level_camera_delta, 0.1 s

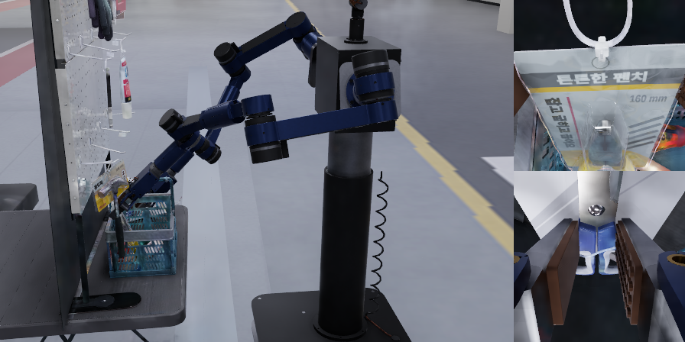R -432 860 1961, -68 72 -14, 47 28 -84, 19. L -425 721 1629, -72 70 -3, -7 -3 100, 70. Base. Camera 919, 0 34 94, 100 0 0

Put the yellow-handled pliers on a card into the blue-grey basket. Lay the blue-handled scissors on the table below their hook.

R498503496494506499489 L497503500501500500489 B500500500
